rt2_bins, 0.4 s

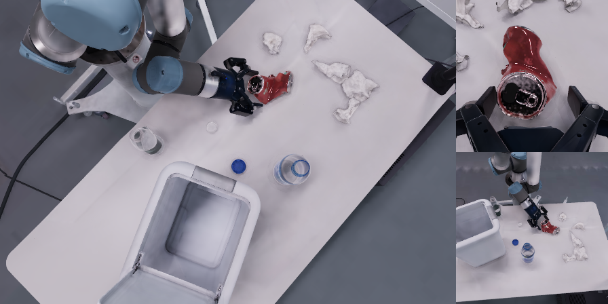R 339 348 30, 17 75 -64, 98 -22 0, 87. Camera 573 177 935, -11 4 -99, 33 94 0

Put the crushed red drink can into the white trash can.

0 128 128 128 128 128 128 116
